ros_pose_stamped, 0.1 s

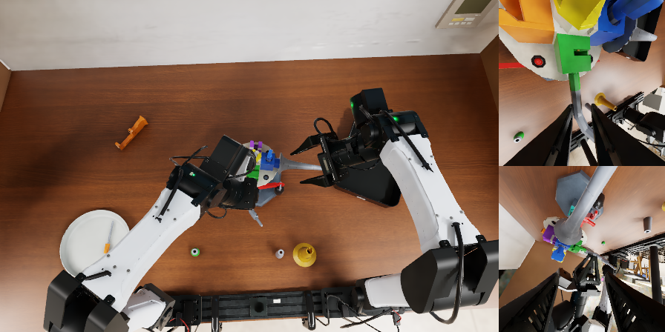R 288 -98 228, 1 75 -66, -91 -26 -31, 64. L 241 18 165, 11 -45 -89, -20 -88 42, 26. Camera 30 31 903, 37 -2 -93, -5 -100 0
right_pose: {position: {x: 0.2879, y: -0.0977, z: 0.2279}, orientation: {x: -0.764, y: 0.498, z: 0.219, w: 0.346}}
right_gripper: {position: 0.0638}
left_pose: {position: {x: 0.2412, y: 0.0176, z: 0.1648}, orientation: {x: 0.968, y: -0.086, z: 0.079, w: 0.224}}
left_gripper: {position: 0.0258}

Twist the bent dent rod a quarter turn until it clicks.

right_pose: {position: {x: 0.2878, y: -0.0975, z: 0.2282}, orientation: {x: -0.764, y: 0.498, z: 0.219, w: 0.346}}
right_gripper: {position: 0.0645}
left_pose: {position: {x: 0.2554, y: 0.0231, z: 0.1604}, orientation: {x: 0.983, y: -0.087, z: 0.116, w: 0.114}}
left_gripper: {position: 0.0265}
